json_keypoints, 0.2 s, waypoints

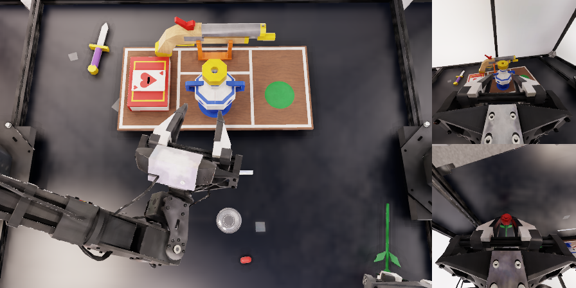R -200 -299 47, 26 -3 -97, 19 98 2, 26. L 62 24 185, 95 -21 -21, -22 -98 0, 50. Camera -131 -2 693, 27 1 -96, 0 -100 -1
{"right": {"points": [-230.2, -295.7, 162.7, -204.1, -321.9, 46.2, -195.0, -276.3, 47.3]}, "left": {"points": [-52.7, 49.6, 209.8, 54.3, -10.0, 184.9, 69.4, 58.3, 184.6]}}

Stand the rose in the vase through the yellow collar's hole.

{"right": {"points": [-168.6, -243.6, 205.0, -161.3, -222.4, 85.9, -144.9, -194.8, 96.6]}, "left": {"points": [-52.4, 50.0, 210.2, 54.4, -9.8, 185.3, 69.7, 58.3, 185.0]}}
